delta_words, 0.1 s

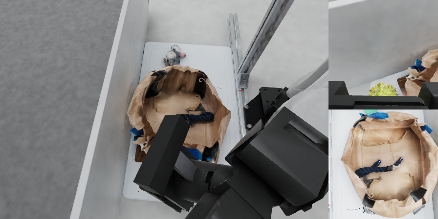R -7 407 63, -74 62 28, 39 5 92, 32. Camera 551, 0 89 46, 100 -1 0

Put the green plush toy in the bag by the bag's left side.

R right 16 up 41 away 27 tipnear 1 ccw 23 tipleft 2 close 32
